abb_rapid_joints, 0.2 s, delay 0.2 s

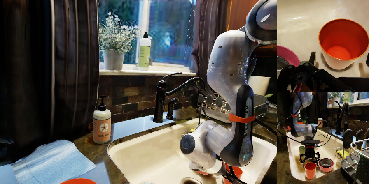R joints 23 44 -6 -134 -57 130 -4, 327 -57 -166, -17 -78 -60, -97 23 -1, 88. Camera 122 614 310, 82 -54 -20, -54 -84 7
MoveAbsJ [22.5,44.4,-6.0,-134.2,-56.7,129.9,-4.0], vmax, fine, tool0;
g_MoveTo 88.2;

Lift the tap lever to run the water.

MoveAbsJ [22.3,19.6,-2.6,-144.3,-48.3,121.2,-11.5], vmax, fine, tool0;
g_MoveTo 78.0;
